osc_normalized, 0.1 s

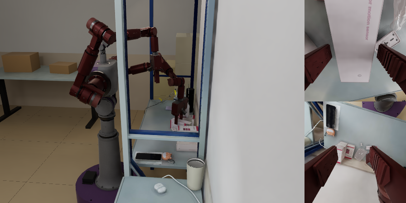R 381 -162 403, 8 -12 -99, -26 96 -13, 45. L 525 -2 65, -4 3 -100, -44 -90 -1, 68. Camera 516 -1775 854, -10 93 -34, 99 10 0

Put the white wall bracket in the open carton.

[0.000, 0.000, 0.000, 0.000, 0.000, 0.000, 0.02, -0.009, 0.005, -0.013, 0.004, 0.001, -0.002, -0.47]
